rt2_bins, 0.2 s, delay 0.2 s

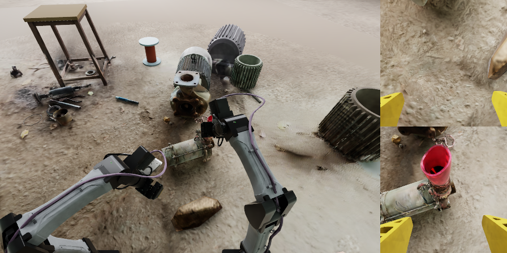R 433 -184 316, 61 3 -80, 6 -100 1, 76. L 239 96 203, 24 -20 -95, -56 -83 4, 94. Camera -52 -59 886, 67 -2 -75, -1 -100 2

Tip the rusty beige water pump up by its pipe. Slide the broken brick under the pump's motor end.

0 128 128 128 128 128 127 52 126 108 119 129 131 117 0
